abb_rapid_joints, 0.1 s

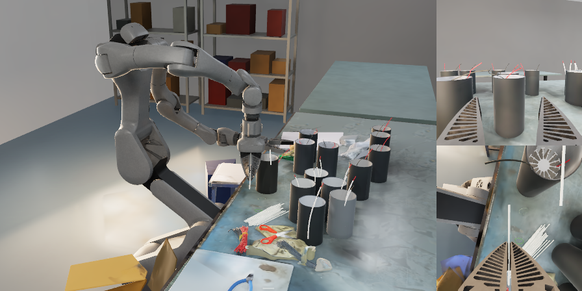R joints 18 -17 -120 -91 43 -46 50, 492 -27 131, -1 1 -100, 97 26 0, 3. L joints 103 24 -9 -70 -31 -33 -27, 545 413 110, 99 -14 0, -14 -99 0, 119. Camera 952 -1670 884, -32 88 -34, 94 34 0
T_ROB_R: MoveAbsJ [17.5,-16.8,-119.6,-90.8,43.5,-45.5,50.2], vmax, fine, tool0;
T_ROB_R: g_MoveTo 3.2;
T_ROB_L: MoveAbsJ [103.4,24.1,-9.0,-69.8,-31.1,-33.2,-27.0], vmax, fine, tool0;
T_ROB_L: g_MoveTo 119.4;

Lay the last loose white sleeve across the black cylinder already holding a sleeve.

T_ROB_R: MoveAbsJ [22.2,-16.3,-114.8,-92.5,43.3,-49.6,55.0], vmax, fine, tool0;
T_ROB_R: g_MoveTo 0.0;
T_ROB_L: g_MoveTo 119.9;
